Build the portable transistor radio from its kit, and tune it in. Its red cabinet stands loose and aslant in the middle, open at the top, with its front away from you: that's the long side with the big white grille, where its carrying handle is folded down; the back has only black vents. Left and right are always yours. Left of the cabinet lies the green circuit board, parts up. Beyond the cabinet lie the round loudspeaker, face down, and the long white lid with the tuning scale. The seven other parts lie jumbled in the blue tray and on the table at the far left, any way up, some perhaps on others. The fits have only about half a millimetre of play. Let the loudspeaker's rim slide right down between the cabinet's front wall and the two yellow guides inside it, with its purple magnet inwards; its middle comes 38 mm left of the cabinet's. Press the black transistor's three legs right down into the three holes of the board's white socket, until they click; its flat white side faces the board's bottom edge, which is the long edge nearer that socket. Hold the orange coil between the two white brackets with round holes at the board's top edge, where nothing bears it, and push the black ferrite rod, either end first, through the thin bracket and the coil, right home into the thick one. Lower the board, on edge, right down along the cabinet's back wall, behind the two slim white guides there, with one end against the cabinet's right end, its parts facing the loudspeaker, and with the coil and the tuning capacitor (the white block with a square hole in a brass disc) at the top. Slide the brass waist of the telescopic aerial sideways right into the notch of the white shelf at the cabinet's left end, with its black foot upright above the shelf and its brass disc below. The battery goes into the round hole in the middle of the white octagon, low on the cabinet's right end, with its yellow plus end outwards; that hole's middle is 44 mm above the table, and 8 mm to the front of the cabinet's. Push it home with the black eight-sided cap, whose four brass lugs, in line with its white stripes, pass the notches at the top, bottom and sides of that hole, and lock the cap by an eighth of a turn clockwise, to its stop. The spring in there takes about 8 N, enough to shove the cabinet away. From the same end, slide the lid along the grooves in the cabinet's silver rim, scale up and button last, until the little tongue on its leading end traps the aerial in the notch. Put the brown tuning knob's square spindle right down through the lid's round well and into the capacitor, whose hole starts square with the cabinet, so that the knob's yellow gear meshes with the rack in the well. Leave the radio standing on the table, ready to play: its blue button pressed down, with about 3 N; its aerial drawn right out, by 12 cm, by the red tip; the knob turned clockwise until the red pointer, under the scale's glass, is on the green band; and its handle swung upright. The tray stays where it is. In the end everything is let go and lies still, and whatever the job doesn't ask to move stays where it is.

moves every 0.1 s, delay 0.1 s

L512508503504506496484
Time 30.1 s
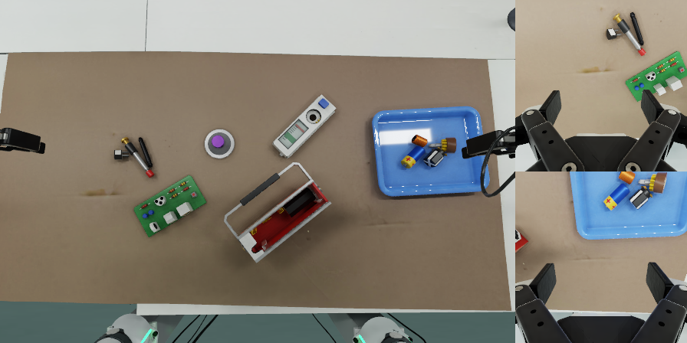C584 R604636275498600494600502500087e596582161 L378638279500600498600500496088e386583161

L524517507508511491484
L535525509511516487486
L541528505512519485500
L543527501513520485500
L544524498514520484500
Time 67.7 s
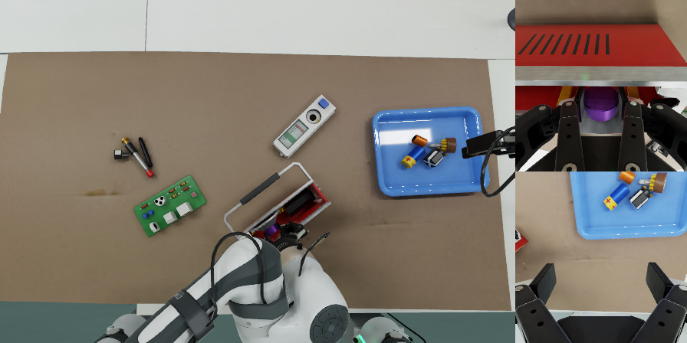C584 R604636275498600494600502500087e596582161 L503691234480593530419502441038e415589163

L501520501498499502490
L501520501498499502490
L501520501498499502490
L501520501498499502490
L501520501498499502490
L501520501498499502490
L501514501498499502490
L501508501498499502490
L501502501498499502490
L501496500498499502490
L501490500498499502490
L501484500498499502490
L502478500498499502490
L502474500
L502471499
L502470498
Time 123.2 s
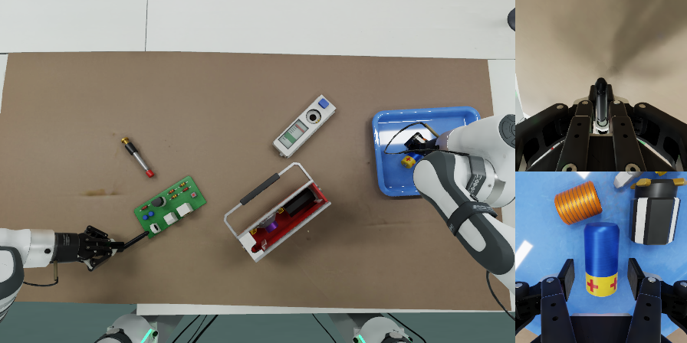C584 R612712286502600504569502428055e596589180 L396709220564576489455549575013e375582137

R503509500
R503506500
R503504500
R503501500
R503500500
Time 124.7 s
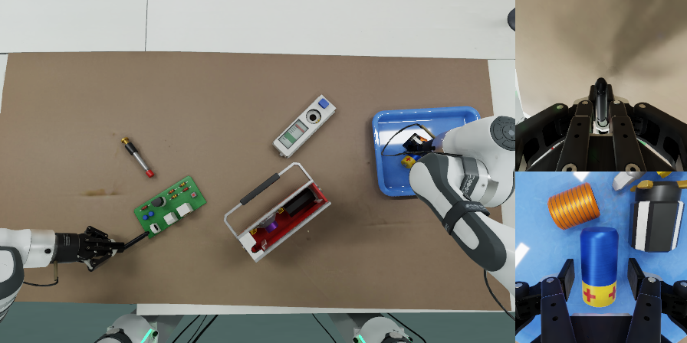C584 R613714286504600503569500428055e596590182 L396709219564576489455550574013e375582137

R500500500500500500460
R500500500500500500460
R500500500500500500463
R500500500500500500466
R500500500500500500466
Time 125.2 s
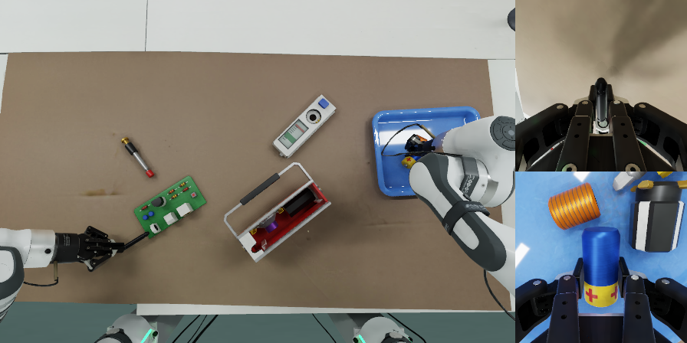C584 R613714286504600503569500428034e596590182 L396709219564576488455550574013e375582137

R500500500500500500466
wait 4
R500485500
R500470500
R489471494498500502490
R479475488497501503490
R473483483497501504490
R471490483497501504490
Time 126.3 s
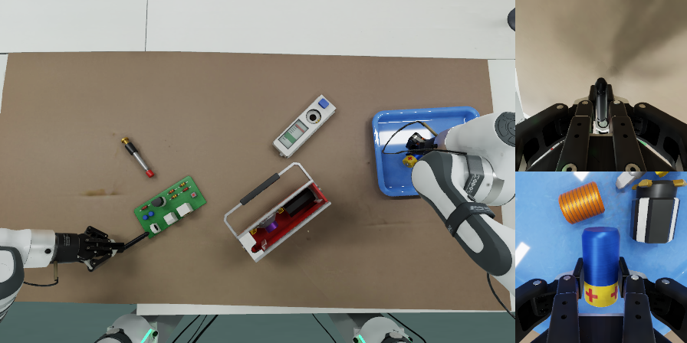C584 R611710286504600503569500428034e596589180 L396709219564576488455550574013e375582137

R478494484497501504490
R485499486498501504490
R491502489499501504490
R493504490499501504490
R494502493500501503490
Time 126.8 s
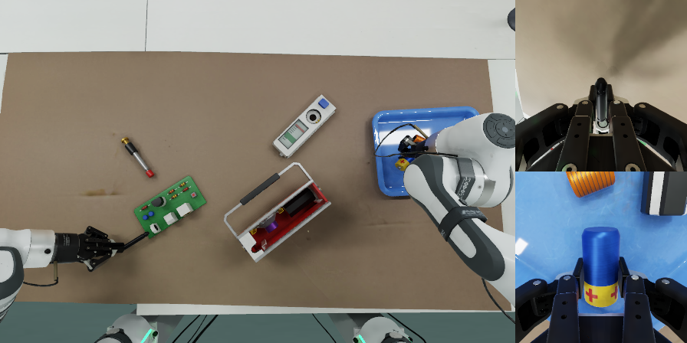C584 R606711283503600500569498428034e595589179 L395709219564576488455550574013e375582137

R494503495500501503490
R494504498501501503490
R494506498501501503490
R494508499501501503490
R494507500501501503490
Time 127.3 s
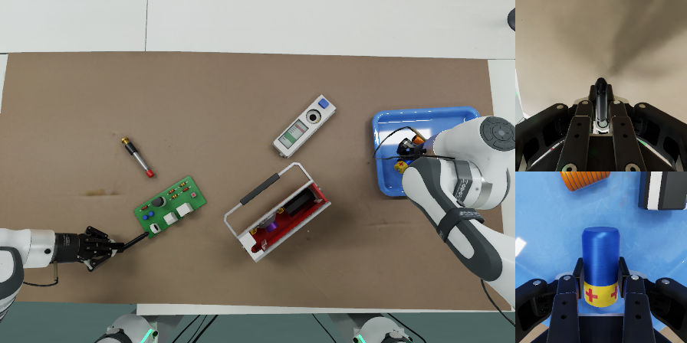C584 R606713282503600500569498428034e595589179 L395709219564576488455550574013e375582137

R494505501501501503490
R494502501500501503490
R494501501500501504490
R493500501500501504490
R494500501500501503490
